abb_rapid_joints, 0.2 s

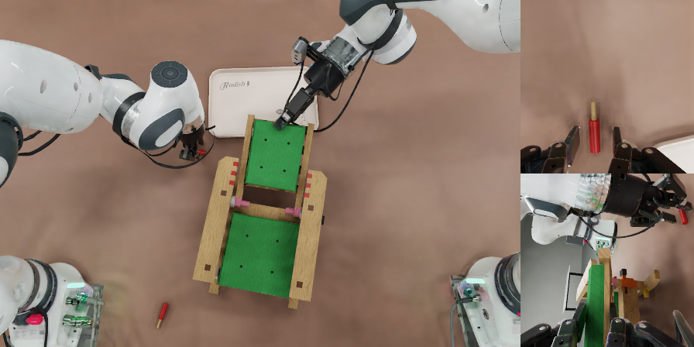R joints 6 33 28 -108 59 104 -57, 341 -24 206, -67 68 -29, 36 -5 -93, 26. L joints -45 21 2 -136 -2 157 -117, 371 195 22, 0 1 -100, 97 -25 -1, 36. Camera -82 7 1034, 35 2 -94, -1 -100 -2
T_ROB_R: MoveAbsJ [6.1,33.4,28.0,-108.2,58.7,104.4,-57.3], vmax, fine, tool0;
T_ROB_R: g_MoveTo 26.3;
T_ROB_L: MoveAbsJ [-44.8,20.5,2.3,-136.5,-1.5,156.8,-116.8], vmax, fine, tool0;
T_ROB_L: g_MoveTo 35.7;

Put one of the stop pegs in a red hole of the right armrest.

T_ROB_R: g_MoveTo 0.3;
T_ROB_L: MoveAbsJ [-45.0,20.9,2.2,-137.4,-2.2,158.4,-117.9], vmax, fine, tool0;
T_ROB_L: g_MoveTo 36.4;
